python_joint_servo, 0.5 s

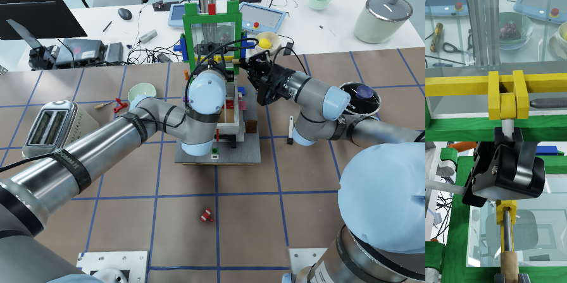R joints 84 -63 111 -213 -41 -92, 681 -110 306, 71 68 -19, 26 0 97, 13. L joints -116 -115 -95 -10 108 -14, 676 -13 278, 78 -3 -62, -4 -100 1, 8. Camera 182 -28 795, 41 4 -91, -2 -100 -6
right.servo_j([1.458, -1.103, 1.944, -3.719, -0.708, -1.601])
right.gripper.move(0.013)
left.servo_j([-2.030, -2.006, -1.661, -0.169, 1.882, -0.249])
left.gripper.move(0.008)

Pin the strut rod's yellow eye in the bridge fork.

right.servo_j([1.470, -1.101, 1.938, -3.720, -0.719, -1.596])
right.gripper.move(0.000)
left.gripper.move(0.000)
